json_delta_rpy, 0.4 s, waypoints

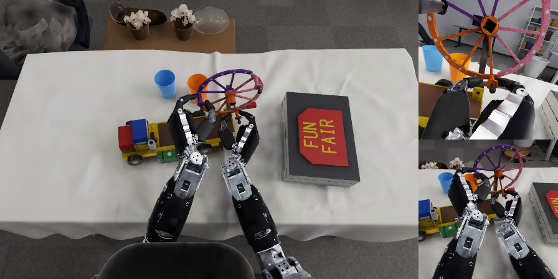R 495 -99 100, 99 16 -1, 16 -96 22, 21, tips 28 20 143, 16 63 141, 2 26 75, -14 30 76, -32 34 79. L 483 -9 196, 91 -41 8, 36 87 34, 21, tips -16 28 139, -5 72 136, 6 33 70, 22 35 69, 39 39 69. Camera 112 -23 772, 42 0 -91, -1 -100 0

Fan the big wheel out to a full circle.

{"right": {"position": {"x": -16.7, "y": -3.0, "z": -0.2}, "rotation": {"roll": 0.0, "pitch": -0.1, "yaw": -0.1}, "grip": 0.28, "index": {"index_x": 0.0, "index_y": 0.2, "index_z": 0.1}, "middle": {"middle_x": 0.0, "middle_y": 0.0, "middle_z": -0.1}}, "left": {"position": {"x": -15.8, "y": 6.2, "z": -0.7}, "rotation": {"roll": 0.1, "pitch": -0.2, "yaw": 0.2}, "grip": 0.26, "thumb": {"thumb_x": 0.0, "thumb_y": -0.5, "thumb_z": 0.1}, "index": {"index_x": 0.0, "index_y": -0.7, "index_z": -0.2}}}
